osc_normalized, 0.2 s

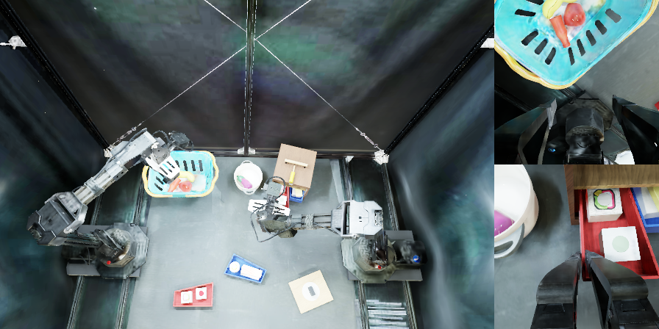R 197 -101 55, 65 -16 -74, -24 -97 0, 2. L 210 284 254, -2 2 -100, -66 -75 0, 62. Camera -222 7 1252, 43 -1 -90, 1 -100 2

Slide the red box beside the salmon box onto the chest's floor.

[0.034, -0.008, -0.004, 0.000, 0.000, 0.000, 1.00, 0.000, 0.000, 0.000, 0.000, 0.000, 0.000, -1.00]
